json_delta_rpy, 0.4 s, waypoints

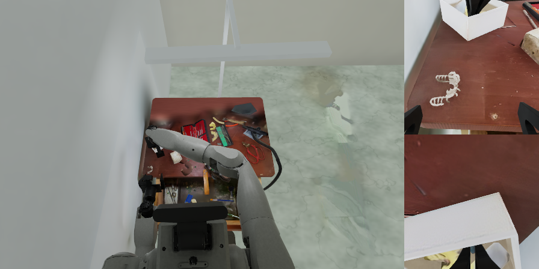R 643 232 32, 17 11 -98, -34 94 5, 5. L 446 238 28, 93 -2 -38, -1 -100 2, 89. Camera 67 -29 1210, 47 -1 -88, -5 -100 -1

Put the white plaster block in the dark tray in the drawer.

{"right": {"position": {"x": 1.2, "y": 1.9, "z": 2.0}, "rotation": {"roll": 0.2, "pitch": -0.5, "yaw": -0.5}, "grip": 0.18}, "left": {"position": {"x": 0.5, "y": -0.9, "z": 2.0}, "rotation": {"roll": 0.0, "pitch": -0.1, "yaw": 0.0}}}
